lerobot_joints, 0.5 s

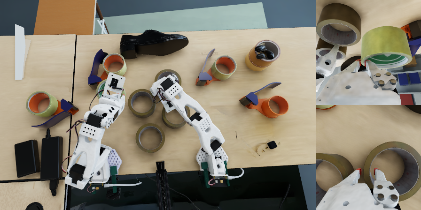R joints -42 43 -54 80 -97, 251 -13 41, 26 14 -96, 48 -88 0, 23. L joints 19 -42 30 59 92, 199 124 130, 63 -24 -74, 38 93 2, 6. Camera 6 14 696, 26 -3 -96, -5 -100 2
{"right_j1.pos": -41.7, "right_j2.pos": 42.9, "right_j3.pos": -53.8, "right_j4.pos": 80.2, "right_j5.pos": -96.9, "right_grip.pos": 20, "left_j1.pos": 19.3, "left_j2.pos": -42.4, "left_j3.pos": 29.7, "left_j4.pos": 59.3, "left_j5.pos": 92.2, "left_grip.pos": 5}

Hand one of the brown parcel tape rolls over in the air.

{"right_j1.pos": -40.3, "right_j2.pos": 41.1, "right_j3.pos": -52.0, "right_j4.pos": 79.2, "right_j5.pos": -95.5, "right_grip.pos": 0, "left_j1.pos": 19.3, "left_j2.pos": -42.4, "left_j3.pos": 29.7, "left_j4.pos": 59.3, "left_j5.pos": 92.2, "left_grip.pos": 0}
